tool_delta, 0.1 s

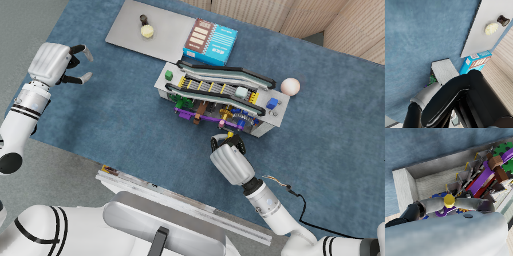R 108 613 127, 13 61 78, -87 -31 39, 14, tips 3 101 116, -8 117 144, -14 81 85, -30 80 74, -46 82 66. L -285 563 321, 68 69 24, 14 -45 88, 30, tips 8 95 123, 27 122 145, 22 86 74, 40 82 70, 57 84 62. Camera 751, 1 97 25, 100 -1 0

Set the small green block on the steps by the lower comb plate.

R499502499499500499515t500498503i500504501l500500500 L500500500500500500506t500500500i500499500l500500500
